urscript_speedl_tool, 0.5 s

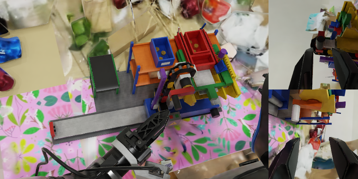R 353 583 321, -73 33 60, -17 -94 31, 41. L 107 523 209, 71 -12 69, 13 99 4, 26. Camera 715, 9 89 45, 100 -10 0

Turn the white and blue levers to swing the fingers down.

speedl(in_tool([0.005, 0.065, 0.007, 0.61, 0.35, -0.10]), a=5) # right
rq_move(6) # right
speedl(in_tool([0.000, 0.000, 0.000, 0.00, 0.00, 0.00]), a=5) # left
rq_move(170) # left
